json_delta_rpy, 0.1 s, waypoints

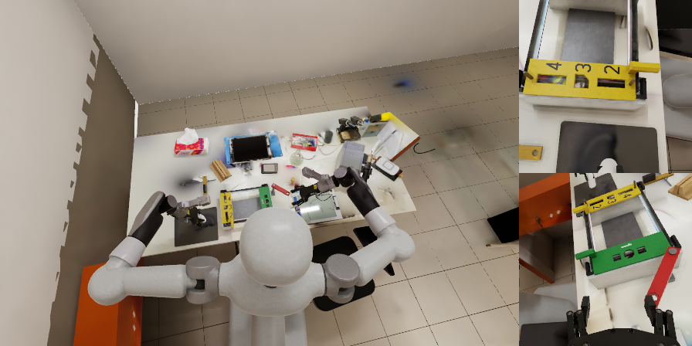R 398 -129 163, -14 83 -54, 96 -1 -26, 69. L 311 335 97, 6 -42 -91, -97 -23 4, 16. Camera -80 33 1331, 46 1 -89, 0 -100 -1

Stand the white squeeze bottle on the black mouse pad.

{"right": {"position": {"x": 7.1, "y": -36.1, "z": -10.3}, "rotation": {"roll": -6.2, "pitch": -4.5, "yaw": 2.1}, "grip": 1.00}, "left": {"position": {"x": -2.2, "y": 0.2, "z": -22.1}, "rotation": {"roll": 4.5, "pitch": 0.2, "yaw": 0.1}, "grip": 0.14}}
